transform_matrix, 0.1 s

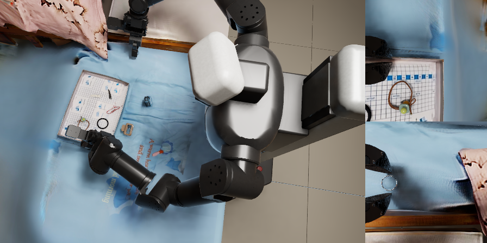R 484 -375 96, 19 3 -98, 3 -100 -3, 37. L 634 122 88, 64 -4 -77, -7 -100 -1, 3. Camera 137 279 1263, 4 -26 -96, -99 -16 0
right matrix: 0.982 0.032 0.186 0.484 0.027 -0.999 0.031 -0.375 0.187 -0.025 -0.982 0.096; gripper: 0.037
left matrix: 0.763 -0.072 0.642 0.634 -0.060 -0.997 -0.040 0.122 0.643 -0.008 -0.766 0.088; gripper: 0.003

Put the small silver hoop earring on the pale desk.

right matrix: 0.982 0.033 0.188 0.484 0.027 -0.999 0.032 -0.375 0.189 -0.027 -0.982 0.096; gripper: 0.038
left matrix: 0.762 -0.072 0.643 0.634 -0.059 -0.997 -0.041 0.122 0.644 -0.006 -0.765 0.088; gripper: 0.000
